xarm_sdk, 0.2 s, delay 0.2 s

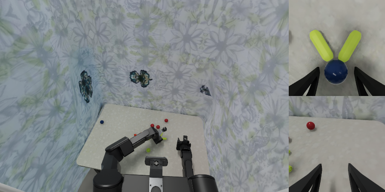R 434 -241 67, 92 -1 -40, -1 -100 -1, 44. L 458 -57 15, 18 -31 -94, -87 -49 -1, 59. Camera -121 46 1162, 68 2 -73, 3 -100 1
right.set_servo_cartesian([433.6, -240.7, 67.1, -179.2, -66.5, -1.6])
right.set_gripper_position(374)
left.set_servo_cartesian([458.3, -57.2, 14.5, -179.7, -20.7, -60.8])
left.set_gripper_position(499)

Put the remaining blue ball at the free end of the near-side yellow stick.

right.set_servo_cartesian([433.6, -241.0, 67.1, -179.4, -66.5, -1.5])
right.set_gripper_position(378)
left.set_servo_cartesian([456.4, -32.8, 59.0, -179.9, -22.7, -57.9])
left.set_gripper_position(509)
